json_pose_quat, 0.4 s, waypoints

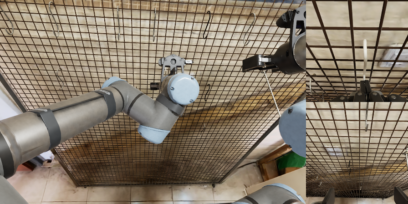R 376 -357 1542, 53 2 -85, 1 -100 -2, 87. L 478 -117 1335, 64 1 -76, 1 -100 -1, 4. Camera -7 -9 1943, 56 -8 -83, -5 -100 6
{"right": {"position": [0.376, -0.357, 1.542], "rotation": [0.011, -0.962, -0.004, -0.274], "gripper": 0.087}, "left": {"position": [0.478, -0.117, 1.335], "rotation": [0.005, -0.939, -0.001, -0.343], "gripper": 0.004}}

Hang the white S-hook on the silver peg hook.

{"left": {"position": [0.384, -0.156, 1.414], "rotation": [-0.037, -0.842, 0.037, -0.537], "gripper": 0.000}}
